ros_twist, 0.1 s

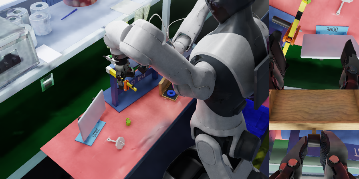R 367 -108 130, 28 6 -96, -23 97 0, 18. L 324 279 338, -15 -3 -99, -41 91 4, 80. Camera -311 890 1140, 49 -52 -69, -73 -69 0

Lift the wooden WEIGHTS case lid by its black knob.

right_twist: {linear: {x: 0.057, y: 0.010, z: -0.020}, angular: {x: 0.01, y: -0.12, z: -0.02}}
right_gripper: {position: 0.012}
left_twist: {linear: {x: -0.020, y: 0.026, z: -0.008}, angular: {x: 0.02, y: 0.04, z: 0.37}}
left_gripper: {position: 0.080}
